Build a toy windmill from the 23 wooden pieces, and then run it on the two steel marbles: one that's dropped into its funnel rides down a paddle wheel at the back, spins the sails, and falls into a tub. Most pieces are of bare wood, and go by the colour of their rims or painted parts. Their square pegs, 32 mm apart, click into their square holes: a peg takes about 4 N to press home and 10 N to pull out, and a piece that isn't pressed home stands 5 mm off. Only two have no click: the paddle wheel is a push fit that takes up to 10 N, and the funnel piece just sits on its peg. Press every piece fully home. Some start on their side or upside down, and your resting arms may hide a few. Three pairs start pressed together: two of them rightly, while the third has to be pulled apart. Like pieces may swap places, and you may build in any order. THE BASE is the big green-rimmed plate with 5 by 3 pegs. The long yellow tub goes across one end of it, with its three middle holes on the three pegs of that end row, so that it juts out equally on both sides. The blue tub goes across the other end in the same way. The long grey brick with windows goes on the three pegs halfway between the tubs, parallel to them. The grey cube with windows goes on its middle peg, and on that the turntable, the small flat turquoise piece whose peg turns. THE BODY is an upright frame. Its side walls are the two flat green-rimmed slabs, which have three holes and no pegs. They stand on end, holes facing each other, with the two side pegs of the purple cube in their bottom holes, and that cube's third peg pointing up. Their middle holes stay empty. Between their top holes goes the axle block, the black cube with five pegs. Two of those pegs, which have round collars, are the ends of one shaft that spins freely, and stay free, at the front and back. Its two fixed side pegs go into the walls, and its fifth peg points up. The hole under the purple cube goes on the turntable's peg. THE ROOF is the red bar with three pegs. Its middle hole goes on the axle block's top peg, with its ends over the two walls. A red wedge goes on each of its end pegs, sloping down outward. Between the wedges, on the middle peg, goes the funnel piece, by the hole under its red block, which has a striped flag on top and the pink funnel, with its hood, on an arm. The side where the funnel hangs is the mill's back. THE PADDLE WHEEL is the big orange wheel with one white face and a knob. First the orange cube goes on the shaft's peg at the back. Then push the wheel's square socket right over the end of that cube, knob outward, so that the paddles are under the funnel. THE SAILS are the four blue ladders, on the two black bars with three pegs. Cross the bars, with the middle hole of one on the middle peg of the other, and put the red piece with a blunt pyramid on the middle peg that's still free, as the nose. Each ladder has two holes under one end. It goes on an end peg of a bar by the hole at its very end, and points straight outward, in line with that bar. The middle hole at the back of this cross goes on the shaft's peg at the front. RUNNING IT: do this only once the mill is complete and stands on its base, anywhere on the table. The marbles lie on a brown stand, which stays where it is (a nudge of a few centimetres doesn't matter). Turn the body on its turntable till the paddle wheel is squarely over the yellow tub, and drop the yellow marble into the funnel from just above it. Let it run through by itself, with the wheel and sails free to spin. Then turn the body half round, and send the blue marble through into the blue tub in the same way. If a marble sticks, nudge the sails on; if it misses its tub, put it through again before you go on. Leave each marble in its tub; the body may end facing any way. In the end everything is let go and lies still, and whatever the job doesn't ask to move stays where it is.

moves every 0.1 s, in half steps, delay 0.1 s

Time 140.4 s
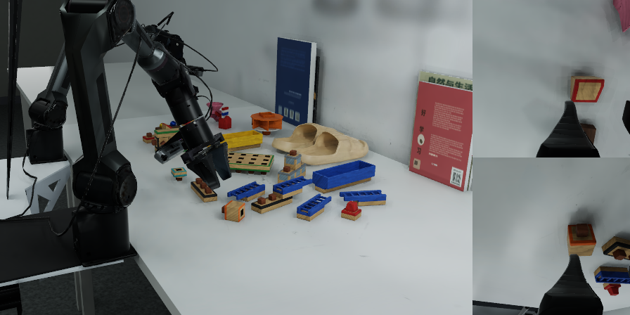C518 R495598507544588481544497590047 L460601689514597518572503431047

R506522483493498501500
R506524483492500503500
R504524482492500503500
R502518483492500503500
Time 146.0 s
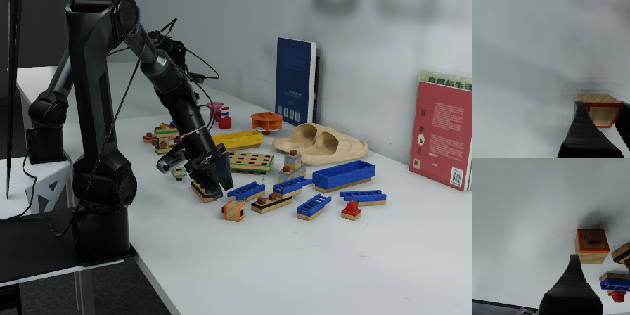C518 R496602505544587479543500590047 L460602689511598515573502432030

L491378437508514493490
L488404429507516495490
L481430421506516496490
L475442419504516497490
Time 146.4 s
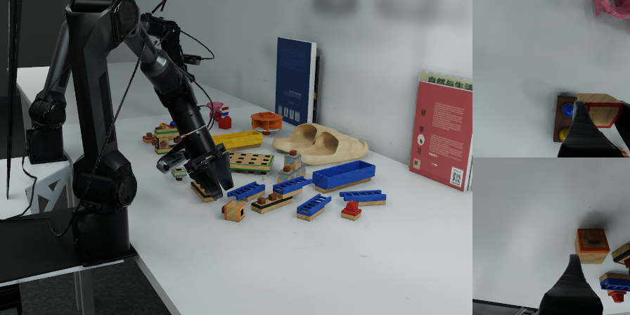C518 R496602505544587479543500590047 L457590679514598515568502427030

L474448418504516496490
L474456422507516495490
L471462423508516493490
L471466428508516493490
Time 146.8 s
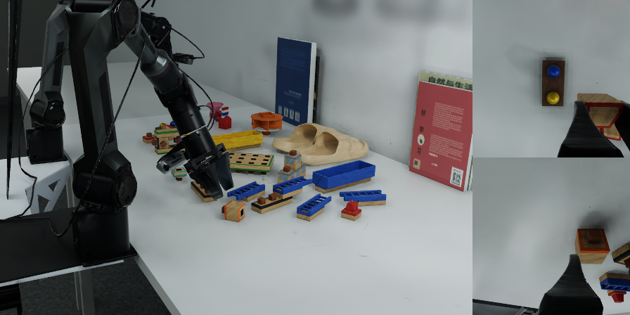C518 R496602505544587479543500590047 L451589664513598512563502422030

L469474431508518493490
L467480432508518493490
L467484432509516491490
L469498440507514490490
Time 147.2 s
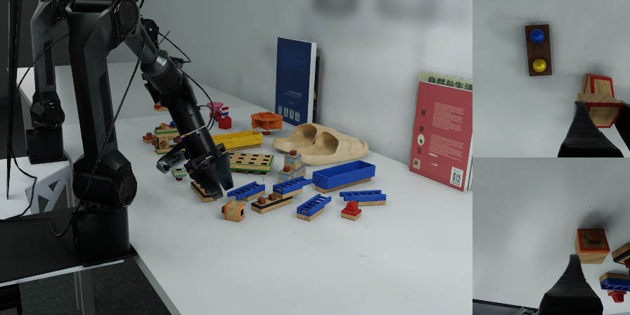C518 R496602505544587479543500590047 L445590653513599511557502418030

L474508449507514490490
L479510461507512490490
L489502472509510491490
L500498487509506491490
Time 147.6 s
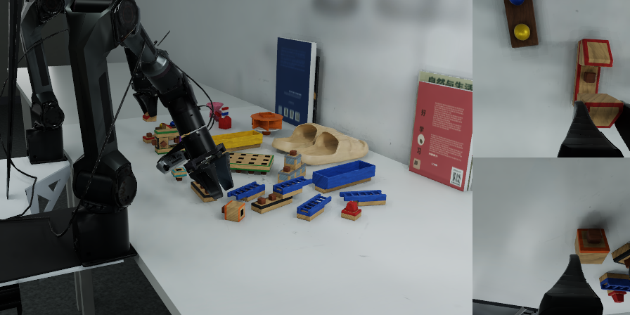C518 R496602505544587479543500590047 L437597643514599510551501414030

L507500495509506491490
L509498500509504491490
L510496503508504493490
L510494503506504492490
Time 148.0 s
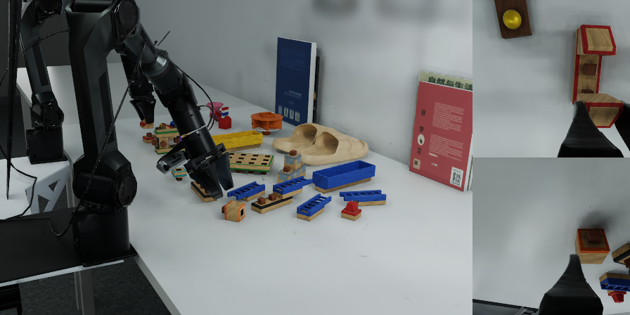C518 R496602505544587479543500590047 L437600641515598510550501414030

L511488505506504492490
L511490505505504494490
L512492508505502494490
L510496507505502494490
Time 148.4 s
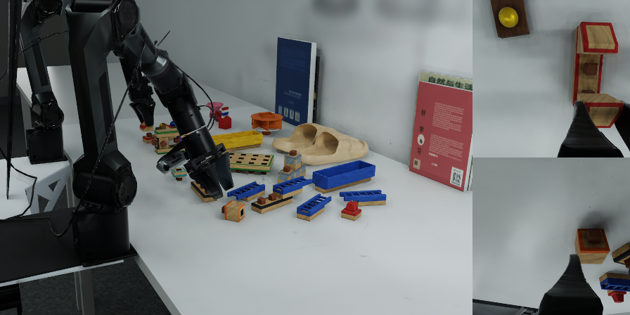C518 R496602505544587479543500590047 L437602641516598511550501413030

L510494507505502494490
L512488508505502494490
L512484508505502494490
L512482508505502494490
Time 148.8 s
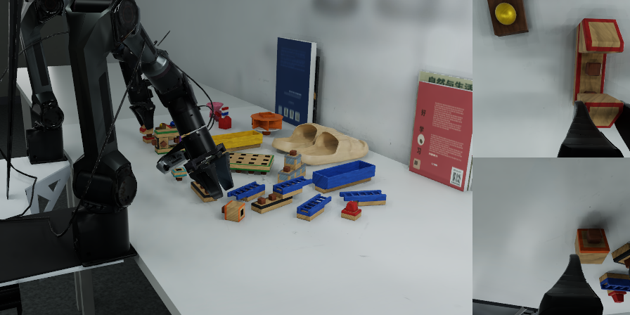C518 R496602505544587479543500590047 L437604641516598511550501413030

L510482507504502496490
L510480507504502496490
L510482507504502496490
L508482506504502496490
L508482506
L509484504
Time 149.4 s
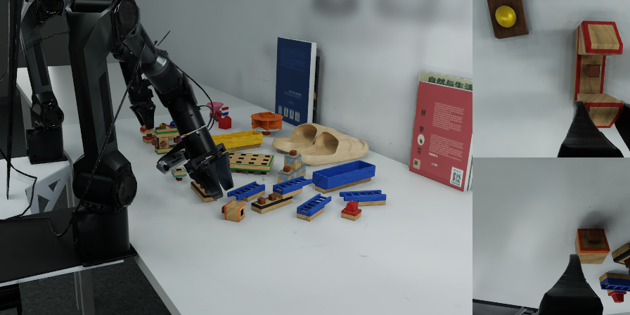C518 R496602505544587479543500590047 L437603641517598511549502413030

L505488503
L502494501
hold
hold
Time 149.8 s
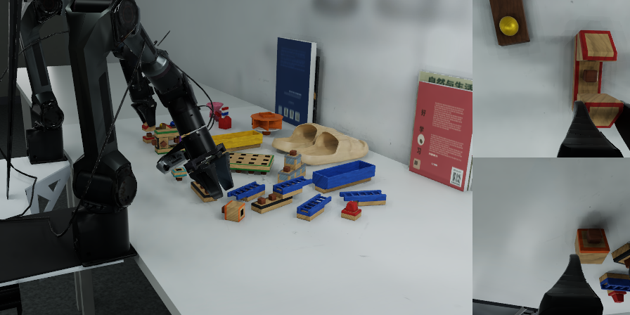C518 R496602505544587479543500590047 L438602642519597512549502413031

hold
L501502498
L501504498499502502490
L501506498
L500508500
L500510500
L500510500
L500510500
L500510500
L500510500
L500508500
L500506500
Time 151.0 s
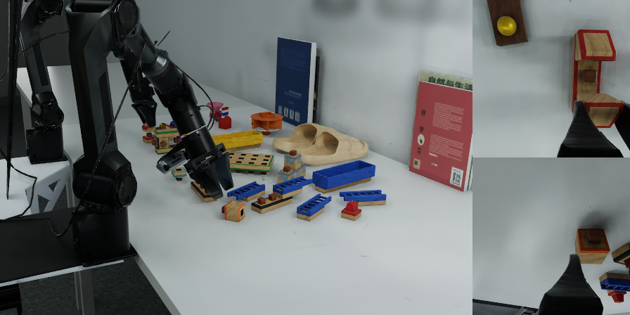C518 R496602505544587479543500590047 L438602641518598512548502413031

L500504500
L498504499
hold
hold
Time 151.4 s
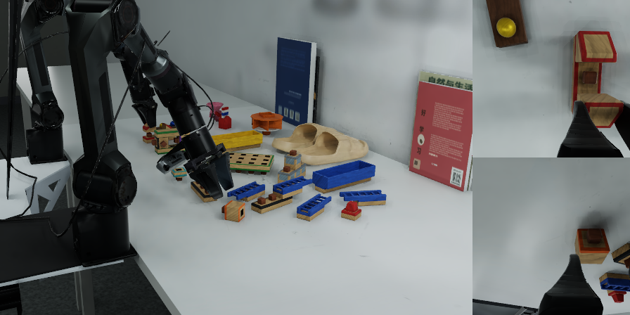C518 R496602505544587479543500590047 L438603642519597512548502412031

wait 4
L500502500
L498504499
L498506499
L500506500
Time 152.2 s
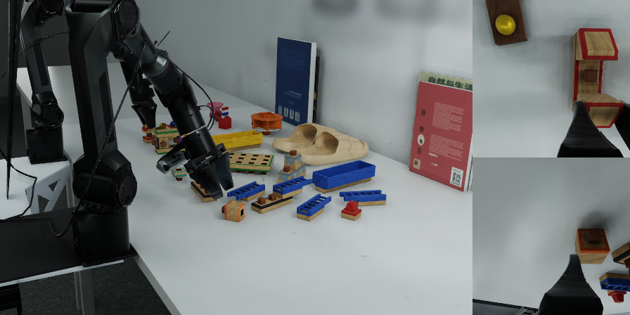C518 R496602505544587479543500590047 L438603641518598512548502412031

L500506500
L500506500
L500506500
L500508500
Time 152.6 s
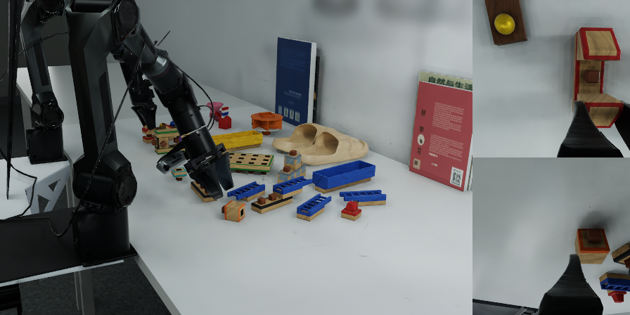C518 R496602505544587479543500590047 L438604641519597513548502412031

L495516497500500504490
L490522493496500507490
L481530488495500511490
L476536486491498513490
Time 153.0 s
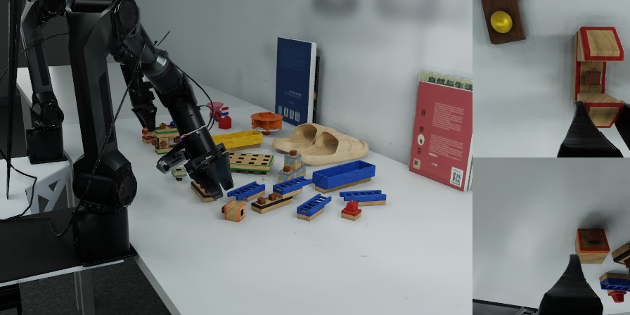C518 R496602505544587479543500590047 L438606641518598512548502412031

L475536483491498513490
L475530483492498512490
L476528486492498512490
L491512496498498504490
L504496504502498496490
L503498504
hold
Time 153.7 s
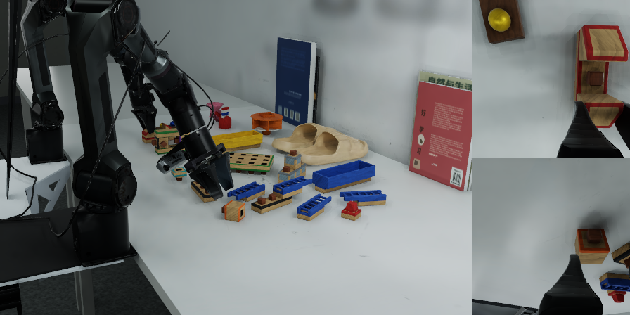C518 R496602505544587479543500590047 L438607641518598512548502412031

hold
hold
hold
R507514495 L498500499500498500514
R516528490 L498500499500498500509
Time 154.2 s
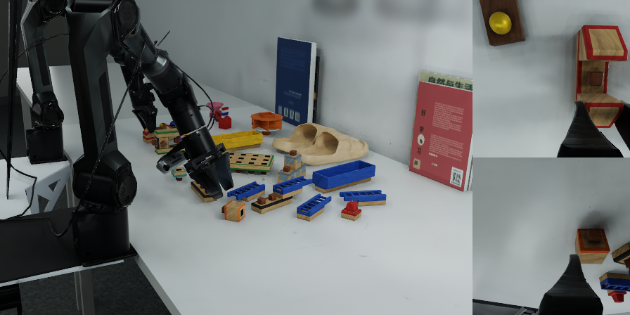C518 R496602505544587478543500590047 L438607641518598513548502412031

R521538490 L498500499500500500507
R521542495
R518536500 L498482499
R514530503 L495466497
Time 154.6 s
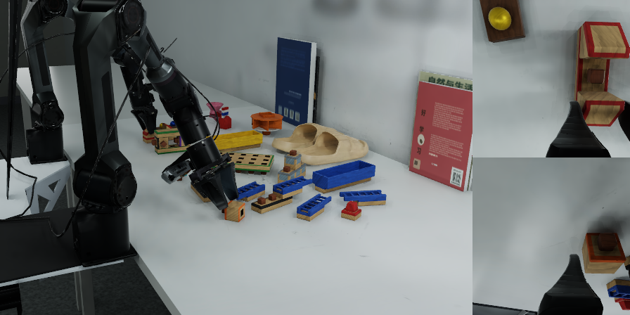C518 R499607502544587477544501590047 L438607641518598512549502413040

R510520503 L508450502502502496500
R505516503 L526438511503504495500
R503512504 L552442521504506491500
R501508503 L569448527506508487500
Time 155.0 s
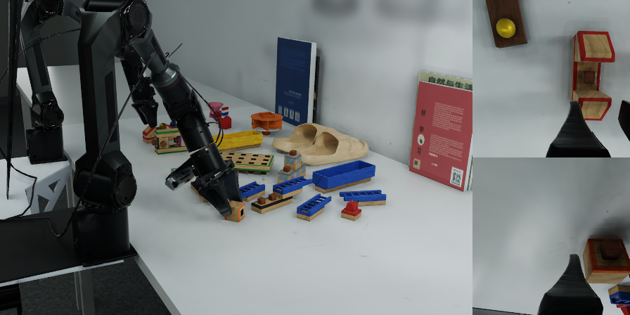C518 R500610502544587478544501590047 L440601642519597513548502412040

R501506503 L574460527506508487500
R501506503501500503460 L577470525506508487515
R500506504501498503460 L582472523504508487515
R500504504502498501467 L586470525505508485508
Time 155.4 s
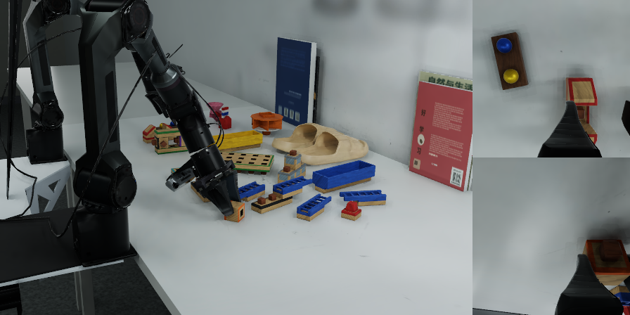C518 R501610501544587478544501590031 L452595648526595516545503411053

R499504506502498501470 L590470525506508483500
R498504504502500501470 L592470525506508483500
R499504502499500502470 L593472524506508483500
R499504502 L594472522507510481500
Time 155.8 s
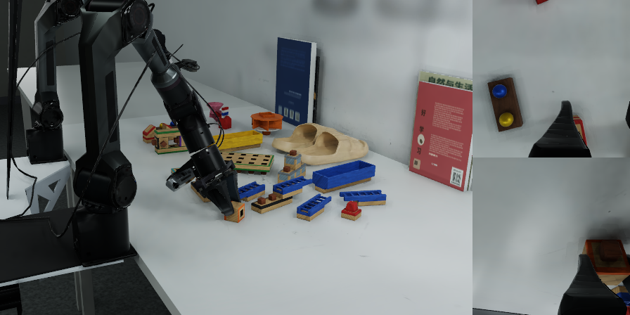C518 R501610501544587478544501590031 L466591652534592518542503409054

L594472522507510481500
L594472522507508481500
L595472520507508481500
L596474518507508481500
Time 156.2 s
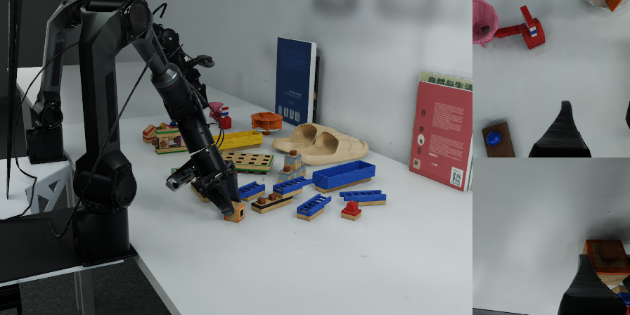C518 R501611501544587478544501590031 L478589656541589520539502408054

L595474516509508482500
L596476514508508479500
L598476515508508479500
L596476514508510479500
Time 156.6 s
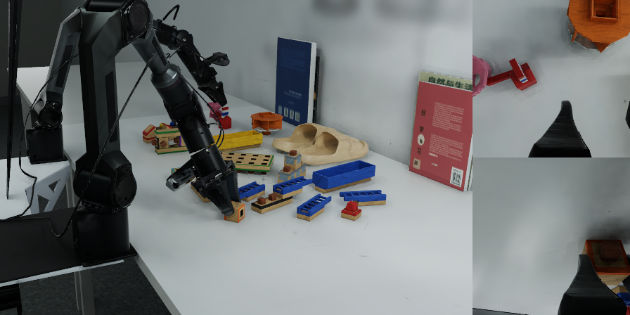C518 R501611501544587478544501590031 L495587660550584522535503406054

L597478512508510479500
L592480508508508479500
L582482505507506481500
L565482503505506485500
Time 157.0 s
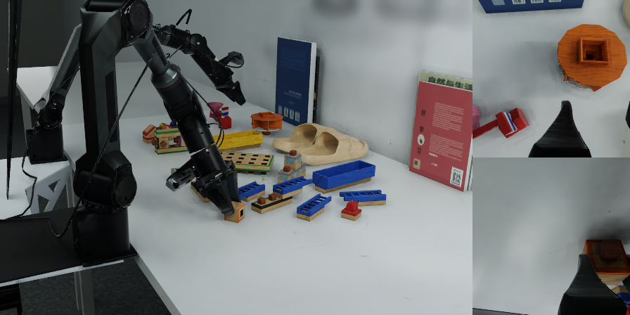C518 R501611501544587478544501590031 L509587662558578522531504405054

L555486502504504487500
L546488502505504489500
L542488501505504489500
L536488500503504490500
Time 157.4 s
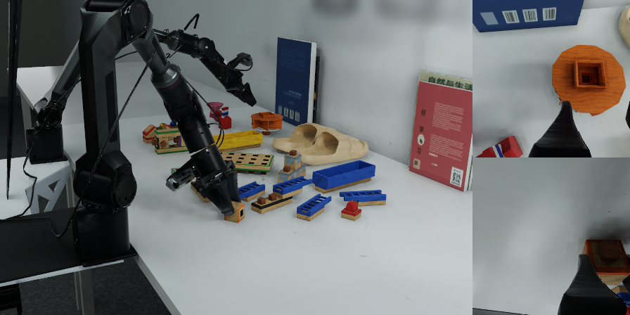C518 R501611501544587478544501590031 L515588663561576523530504405054

L531486500503504490500
L525484499502502492500
L523486498503502495500
L523490498503502495500
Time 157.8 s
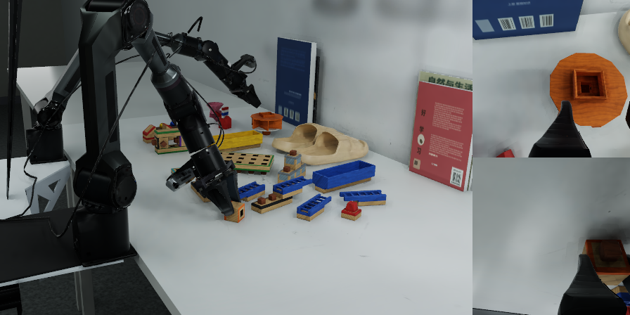C518 R501611501544587478544501590031 L518588663563575523529505404054

L521494499
L516496499
L513492500
L512486499
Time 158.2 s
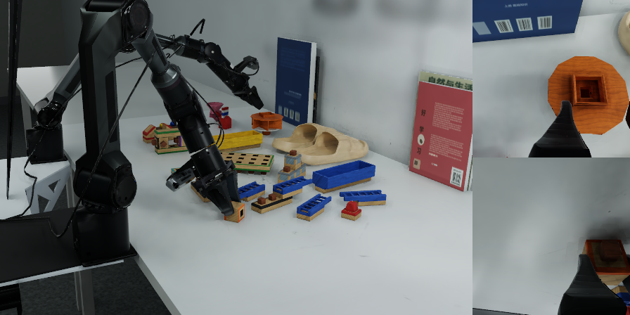C518 R501611501544587478544501590031 L520590664563574522529505404054

L510482498
L510482498
L508484497
L506488496
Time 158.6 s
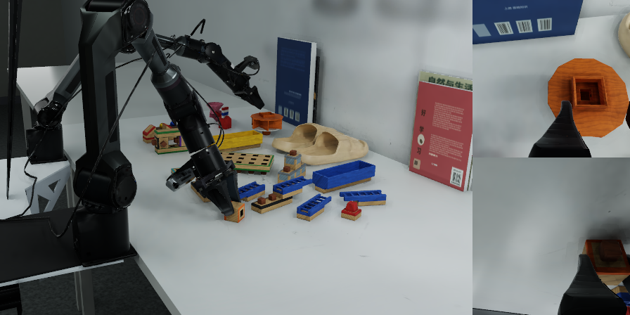C518 R501611501544587478544501590031 L521589664564574523529505404054

L504492497
L502492501
L502494501
hold
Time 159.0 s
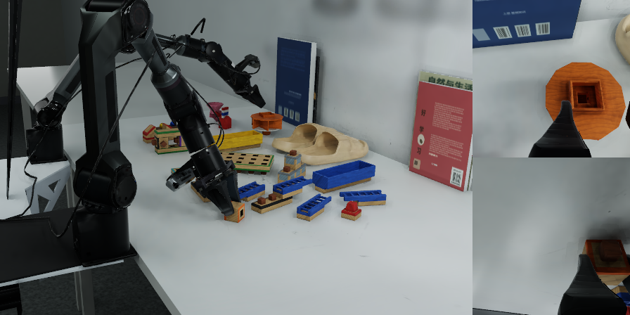C518 R501611501544587478544501590031 L521588663564573523528505404054

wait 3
R500486504502500501490
R501470507
R504446524511502496490
R509424540519506494490
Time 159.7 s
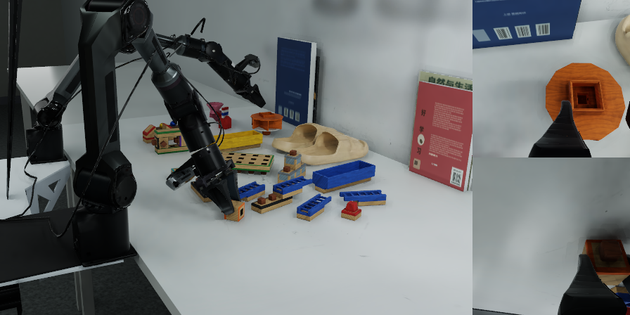C518 R501609503543588480543500590031 L521588663564573523528505404054

R515426556530508488490
R517438569538510485490
R510460552529508490490
R512468562535508488490
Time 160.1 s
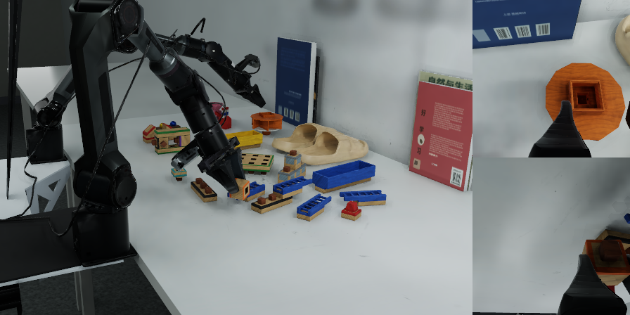C518 R504600511548587490547484587031 L521588663564573523528505404054

R514470576540508486490
R513468591549510486490
R514468598553508488490
R507472599553506493490
